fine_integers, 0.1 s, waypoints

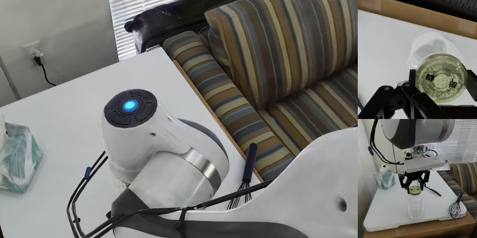R 586 267 170, -1 2 -100, 34 94 1, 65. Camera 381 515 929, 28 -52 -81, -88 -47 0
58557,26700,17012,-5475,-30853,-218,6532

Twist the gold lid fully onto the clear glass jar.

58363,26428,16712,-9434,-29928,35,2527
